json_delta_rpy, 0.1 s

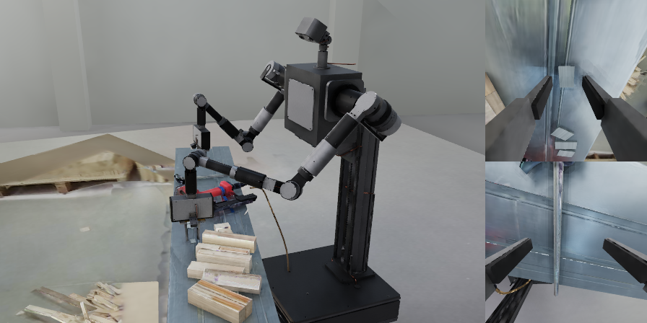R 403 -416 93, 3 1 -100, 0 -100 -1, 82. L 605 182 19, 1 0 -100, 100 -10 1, 34. Camera 955 1676 872, -32 -88 -34, -94 34 0

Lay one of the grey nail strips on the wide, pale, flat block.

{"right": {"grip": 0.99}, "left": {"position": {"x": -0.7, "y": -0.7, "z": -2.7}}}
